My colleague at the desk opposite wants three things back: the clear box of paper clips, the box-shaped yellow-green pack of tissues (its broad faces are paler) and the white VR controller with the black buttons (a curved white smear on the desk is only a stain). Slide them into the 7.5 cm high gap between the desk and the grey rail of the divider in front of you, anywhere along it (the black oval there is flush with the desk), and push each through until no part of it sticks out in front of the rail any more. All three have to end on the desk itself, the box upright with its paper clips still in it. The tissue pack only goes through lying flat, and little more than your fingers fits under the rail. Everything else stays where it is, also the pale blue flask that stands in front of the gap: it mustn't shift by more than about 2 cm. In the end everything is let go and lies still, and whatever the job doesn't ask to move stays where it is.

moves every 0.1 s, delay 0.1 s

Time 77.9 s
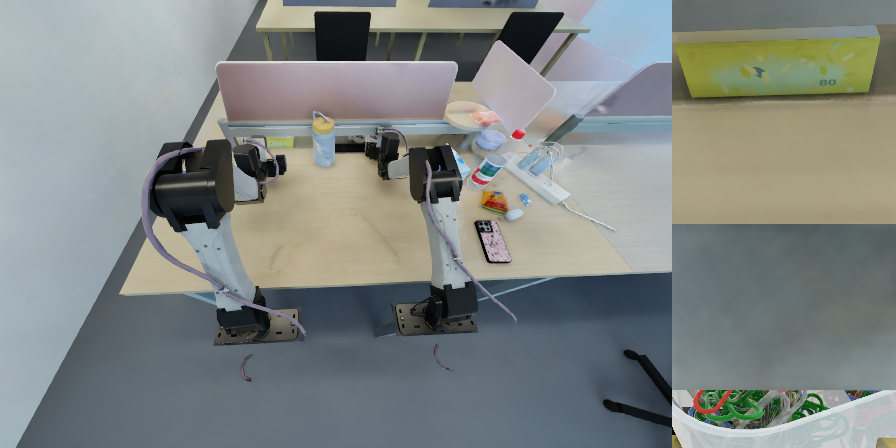C559 R545643440493529595600499508057 L438627396497529596600499504093

hold
hold
hold
hold
hold
R501497493501500499537
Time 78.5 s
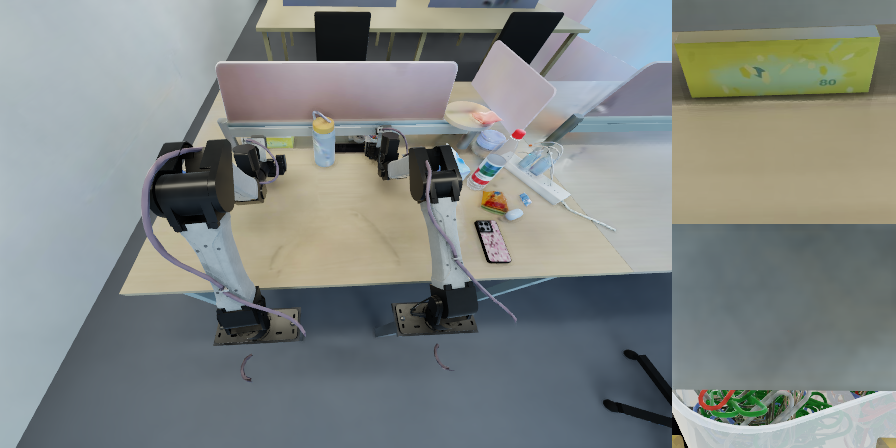C559 R545643440492529595600499509057 L438627396497529596600499504093

R501496486501500499537
R502494473500501499517
R502487462
R502479458498501500500
R502474458
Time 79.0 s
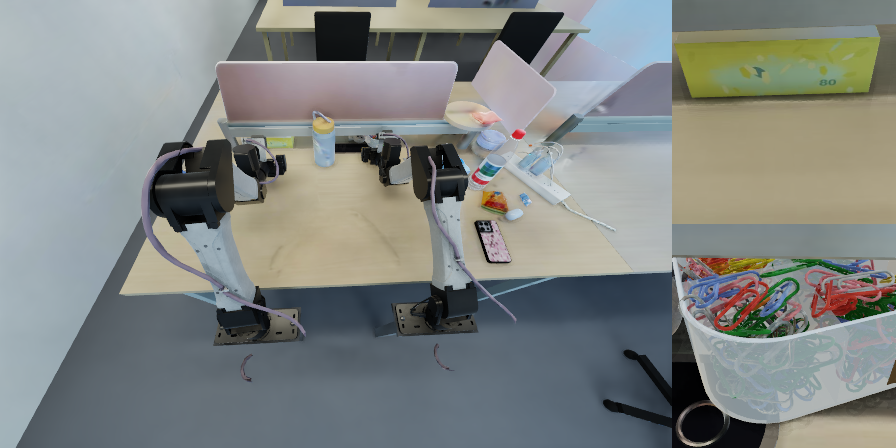C559 R546644432491530595600498510093 L438627396497529596600499504093

R500466459
R497463460502502501500
R496468472502502500500
R495469474503502500500
R496473473502503500500
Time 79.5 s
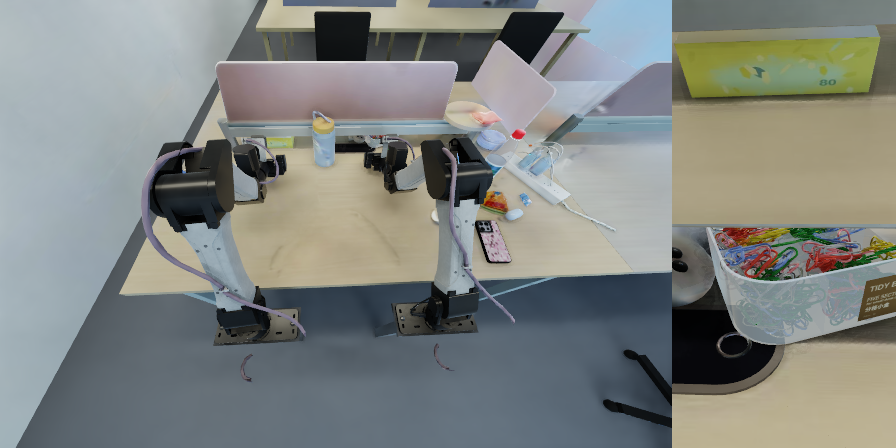C559 R546638419491533594599499510093 L438627396497529596600499504093

R497475471501503500500
R497475480503502500500
R499476482503502500500
R500480482502503500500
R499480481502503500500
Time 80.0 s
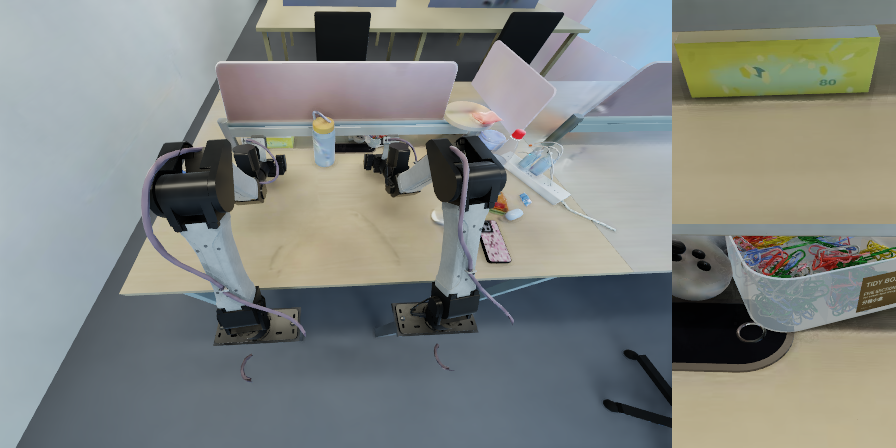C559 R545635412491534594600499510093 L438627396497529596600499504093

R498479483502502500500
R498480484502502500500
R499482484502502500500
R499483484
R498484484
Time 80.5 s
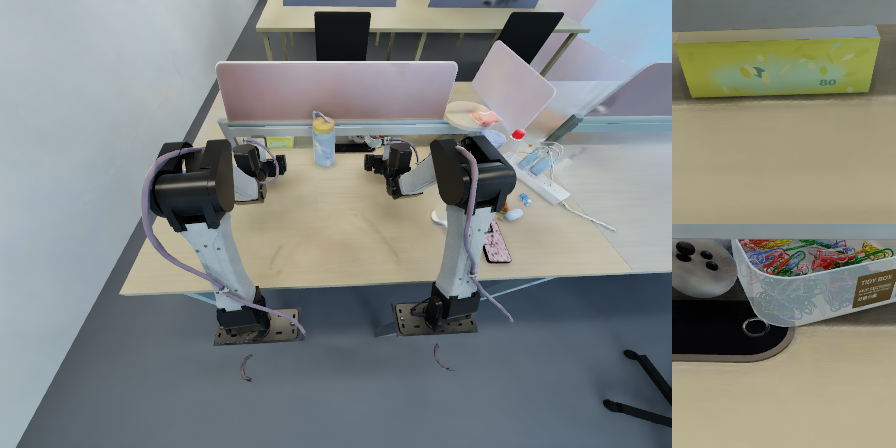C559 R545632408491534594600499510093 L438627396497529596600499504093

R499484487502502500500
R499485489502502500500
R500486491502502500500
R500486491502502500500
R500486491502502500500
R500487491502502500500
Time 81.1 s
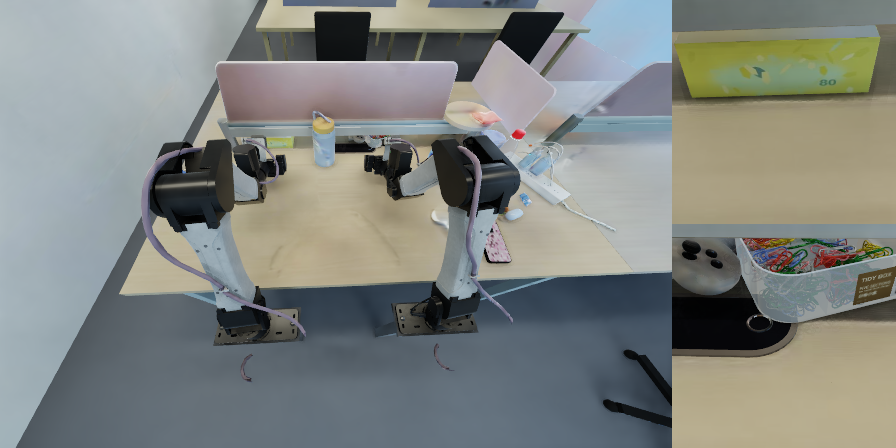C559 R545632406491534594600499509093 L438627396497529596600499504093

R499488494
R500493497
R501498498
hold
hold
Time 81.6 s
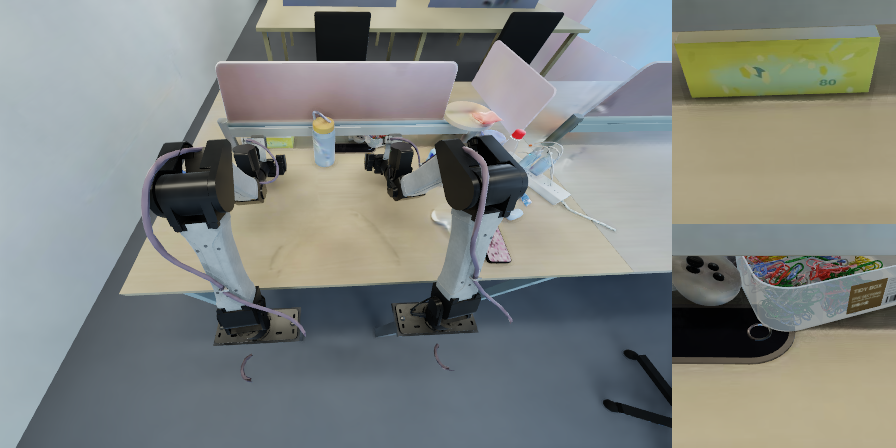C559 R545629404493533594600499508093 L438627396497529596600499504093

hold
hold
hold
hold
hold
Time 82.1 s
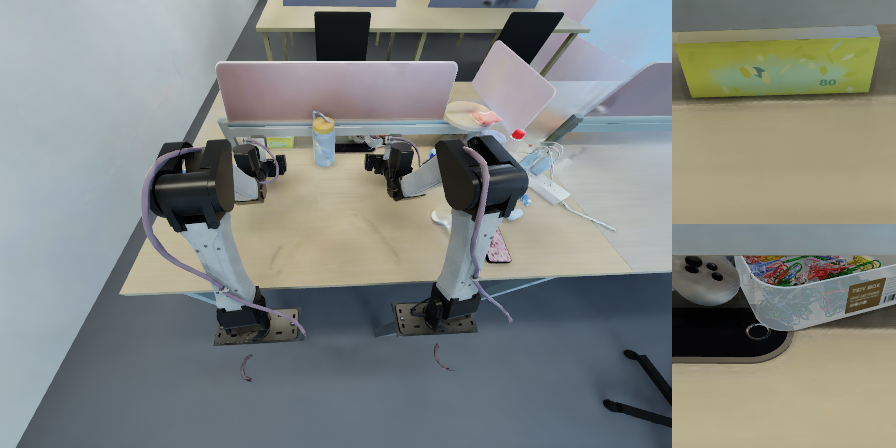C559 R545628404493532594600499508093 L438627396497529596600499504093

hold
hold
hold
hold
hold
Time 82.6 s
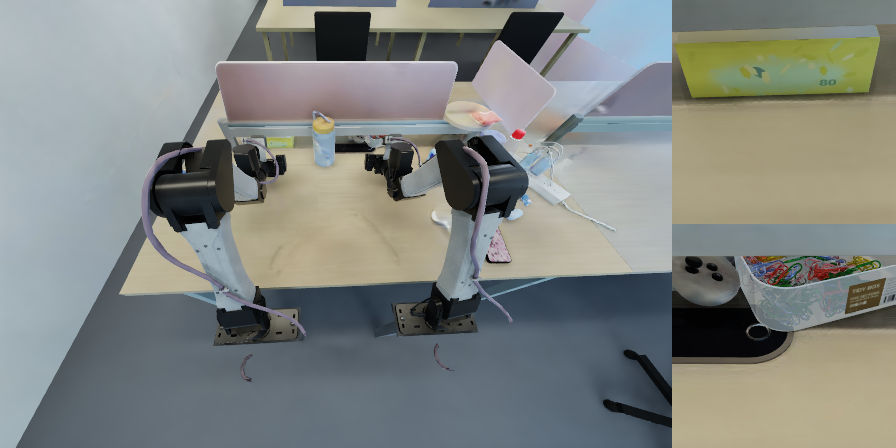C559 R545628404493532594600499508093 L438627396497529596600499504093

hold
hold
hold
hold
hold
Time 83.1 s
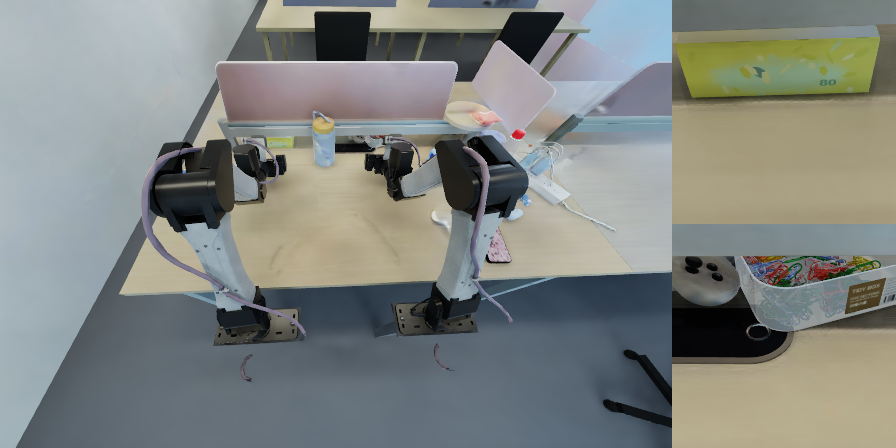C559 R545628404493532594600499508093 L438627396497529596600499504093

done
